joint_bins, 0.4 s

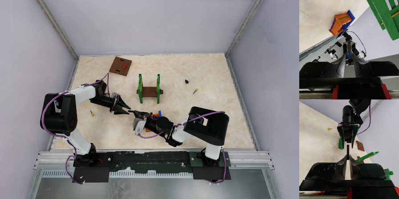R joints 66 106 27 80 5 -41, 219 79 124, 50 87 0, 67 -38 64, 7. L joints -6 101 56 -51 66 -39, 230 117 134, -14 -91 -39, 67 -38 64, 25. Camera -108 -19 862, 48 3 -88, 0 -100 -3

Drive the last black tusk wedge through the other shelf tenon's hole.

128 128 128 128 128 128 0 127 128 128 128 128 128 62
